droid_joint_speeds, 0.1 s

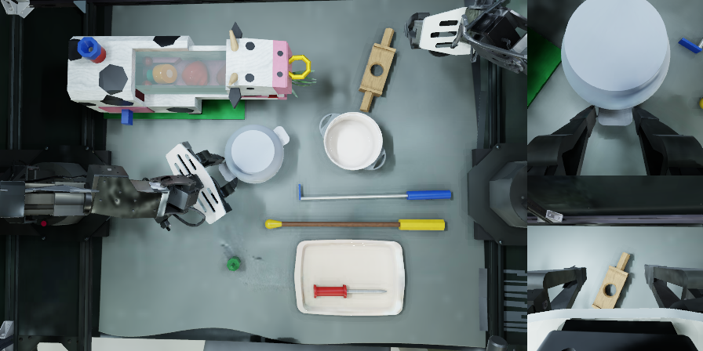R joints -47 -17 36 -15 38 50, 286 -238 176, 50 26 -82, 11 -97 -23, 62. L joints -1 -3 44 26 32 124, 44 120 62, 23 -33 -92, -83 -56 -1, 41. Camera 9 3 859, 3 5 -100, 0 -100 -5

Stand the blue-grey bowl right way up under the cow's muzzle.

[0.00, 0.00, 0.00, 0.00, 0.00, 0.00, 0.00, -0.05, -0.15, -0.44, -0.82, 0.83, 0.42, 1.00]
